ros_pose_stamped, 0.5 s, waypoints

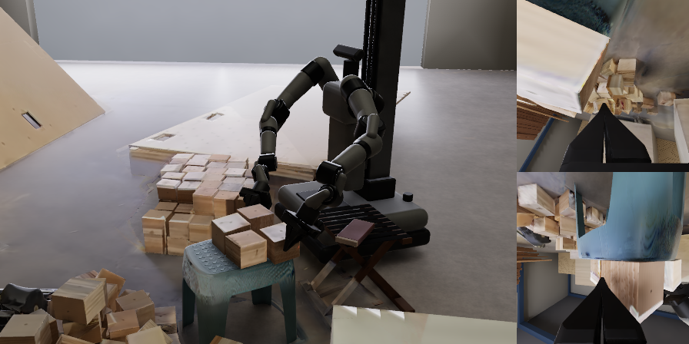R 503 297 331, 63 64 -44, -71 70 -1, 0. L 476 581 353, 56 3 -83, -43 87 -26, 0. Camera 972 1779 1050, -31 -89 -34, -95 33 0
right_pose: {position: {x: 0.5027, y: 0.2973, z: 0.3307}, orientation: {x: -0.331, y: 0.781, z: 0.201, w: 0.491}}
right_gripper: {position: 0.0000}
left_pose: {position: {x: 0.4764, y: 0.5809, z: 0.3535}, orientation: {x: -0.252, y: 0.923, z: -0.062, w: 0.285}}
left_gripper: {position: 0.0000}

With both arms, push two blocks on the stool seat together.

right_pose: {position: {x: 0.4995, y: 0.3120, z: 0.3311}, orientation: {x: -0.332, y: 0.782, z: 0.200, w: 0.489}}
left_pose: {position: {x: 0.4808, y: 0.5667, z: 0.3550}, orientation: {x: -0.251, y: 0.923, z: -0.060, w: 0.285}}
